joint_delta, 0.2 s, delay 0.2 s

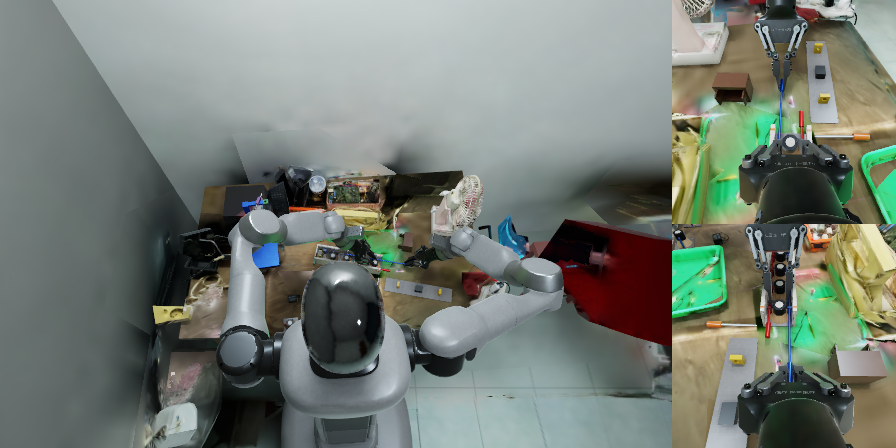R joints -6 30 -72 75 39 3 -41, 440 -275 33, 14 57 -81, 97 -24 0, 8. L joints 167 85 -77 -61 -68 2 32, 452 -152 48, -12 -57 -81, -98 22 -1, 26. Camera -193 9 1502, 49 -1 -87, -6 -100 -2

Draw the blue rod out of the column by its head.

R464460541464478550456492 L500500500500500500500474
